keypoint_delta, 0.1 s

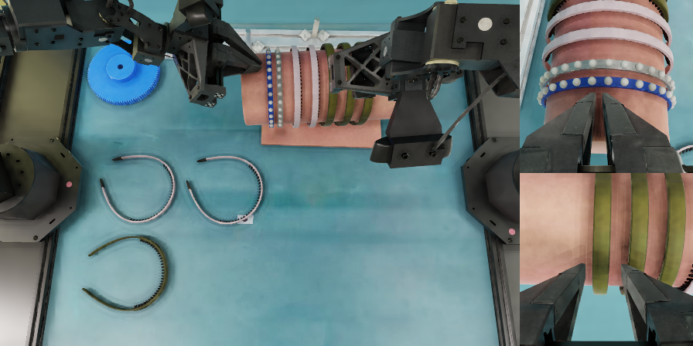R 153 466 267, -1 94 35, -100 2 -7, 26. L -20 479 301, 84 54 5, 6 0 -100, 0. Camera 690, -2 96 26, 100 2 0

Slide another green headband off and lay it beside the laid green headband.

R503521509503499499503500502 L499509501496506496496506496
